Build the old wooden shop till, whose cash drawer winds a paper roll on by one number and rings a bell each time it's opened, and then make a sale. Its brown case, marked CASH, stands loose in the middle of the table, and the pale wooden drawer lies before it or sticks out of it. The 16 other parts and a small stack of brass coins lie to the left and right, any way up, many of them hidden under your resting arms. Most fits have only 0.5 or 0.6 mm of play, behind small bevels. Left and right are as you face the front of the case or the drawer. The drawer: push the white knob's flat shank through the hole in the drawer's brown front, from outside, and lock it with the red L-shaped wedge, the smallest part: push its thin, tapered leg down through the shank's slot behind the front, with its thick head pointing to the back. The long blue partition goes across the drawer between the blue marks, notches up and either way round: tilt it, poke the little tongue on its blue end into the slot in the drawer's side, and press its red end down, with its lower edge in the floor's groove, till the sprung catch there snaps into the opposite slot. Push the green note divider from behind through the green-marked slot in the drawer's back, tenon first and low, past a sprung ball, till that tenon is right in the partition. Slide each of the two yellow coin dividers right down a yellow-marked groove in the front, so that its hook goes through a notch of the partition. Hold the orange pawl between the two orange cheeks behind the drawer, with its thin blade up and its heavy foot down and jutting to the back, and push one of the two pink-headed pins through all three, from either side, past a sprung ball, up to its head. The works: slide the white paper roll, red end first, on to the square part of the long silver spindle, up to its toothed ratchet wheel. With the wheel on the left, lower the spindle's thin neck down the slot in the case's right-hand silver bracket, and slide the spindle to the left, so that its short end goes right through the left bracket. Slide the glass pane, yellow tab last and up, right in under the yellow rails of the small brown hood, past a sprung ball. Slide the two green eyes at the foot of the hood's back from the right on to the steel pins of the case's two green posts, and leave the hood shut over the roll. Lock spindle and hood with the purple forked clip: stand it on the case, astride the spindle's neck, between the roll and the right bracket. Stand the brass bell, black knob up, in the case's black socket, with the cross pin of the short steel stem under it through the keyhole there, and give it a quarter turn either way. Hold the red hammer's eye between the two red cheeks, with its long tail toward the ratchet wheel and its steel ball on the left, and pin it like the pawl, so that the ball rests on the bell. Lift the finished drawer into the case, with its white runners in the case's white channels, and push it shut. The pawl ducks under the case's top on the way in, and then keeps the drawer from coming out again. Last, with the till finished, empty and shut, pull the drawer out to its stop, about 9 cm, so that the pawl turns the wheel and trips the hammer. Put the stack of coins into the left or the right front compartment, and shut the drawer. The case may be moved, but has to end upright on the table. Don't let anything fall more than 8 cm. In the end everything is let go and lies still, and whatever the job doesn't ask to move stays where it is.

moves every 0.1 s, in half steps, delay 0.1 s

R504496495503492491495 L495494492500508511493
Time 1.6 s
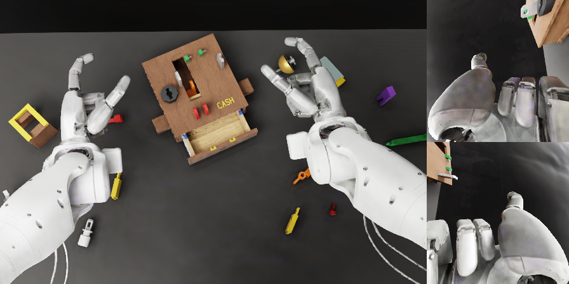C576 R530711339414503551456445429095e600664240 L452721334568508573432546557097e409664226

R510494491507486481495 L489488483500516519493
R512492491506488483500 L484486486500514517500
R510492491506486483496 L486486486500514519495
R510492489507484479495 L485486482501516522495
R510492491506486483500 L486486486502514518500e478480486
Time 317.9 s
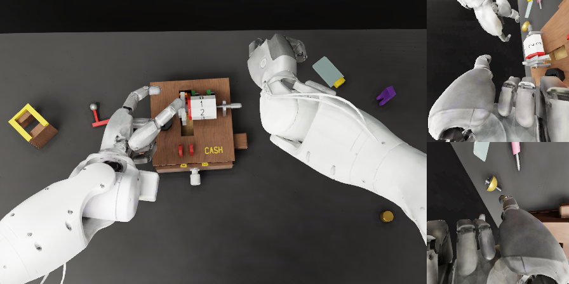C576 R533732348537579549541533415055e577649259 L479715318582520553451572549075e404659225

R526564505518476473500e469544491
R512536502510484484500e481528493
R500514500502494494500e492510497
R499504497
hold
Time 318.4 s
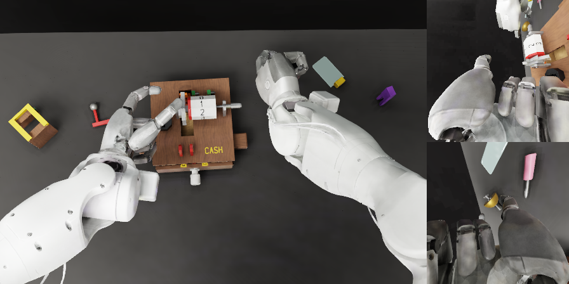C576 R538744349541566563558534426055e571658257 L479715318582520553451572549075e404659225

hold
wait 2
R505508508
R512516515502500501500
R505516508
R504514508
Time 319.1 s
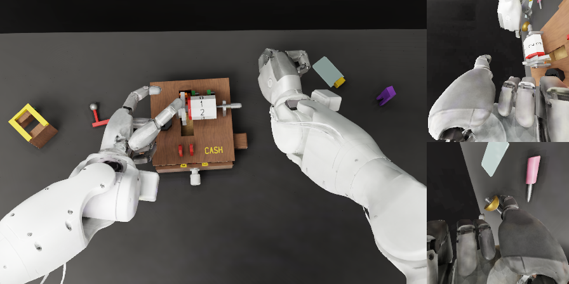C576 R540746351542565563558535426055e568660256 L479715318582520553451572549075e404659225

R506516513
R508518513
R507518511
R501512504499498502460
R496506499499498502460
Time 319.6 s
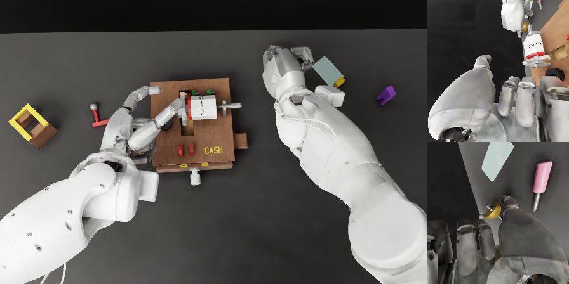C576 R543749354541565564558535427049e563666254 L479715318582520553451572549075e404659225

R498502499500500500460
R498502499500500500460
R498502499498500499460
R499472497
R499442497
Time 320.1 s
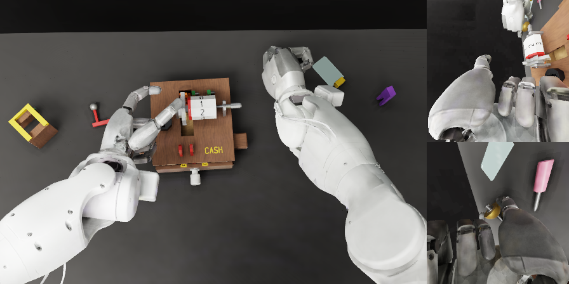C576 R541748353540567563559534426044e565663255 L479715318582520553451572549075e404659225

R509412510
R506404506
R507444505
R504482506
hold
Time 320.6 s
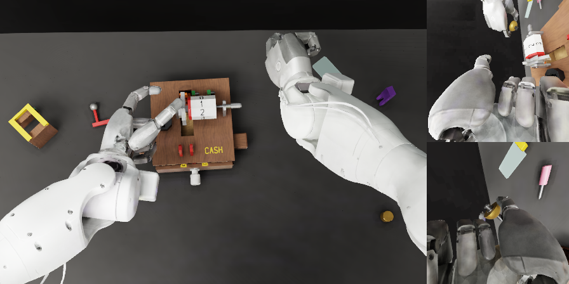C576 R542732354541566563558534426044e576649259 L479715318582520553451572549075e404659224

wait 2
R501474503 L505484498513506500492
R499448502 L509468493528512499492
R503452503 L505476493522510499489
R502468501 L503486497511506498492
R502472501 L503488497511506500500
